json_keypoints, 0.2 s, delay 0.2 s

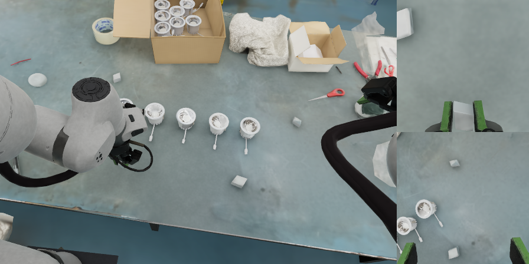R 344 -362 392, 47 -2 -88, -56 -78 -28, 86. L 321 199 68, 0 0 -100, -20 -98 0, 19. Camera 4 0 848, 49 -1 -87, 9 -99 7
{"right": {"points": [287.5, -359.6, 497.9, 374.0, -320.8, 407.3, 314.9, -403.1, 377.3]}, "left": {"points": [320.5, 198.7, 188.3, 316.9, 179.8, 68.3, 324.9, 217.9, 68.4]}}

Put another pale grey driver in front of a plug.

{"right": {"points": [287.5, -359.8, 498.2, 373.9, -321.1, 407.6, 314.9, -403.3, 377.6]}, "left": {"points": [364.5, 171.4, 187.6, 363.1, 161.4, 67.6, 365.7, 181.3, 67.6]}}
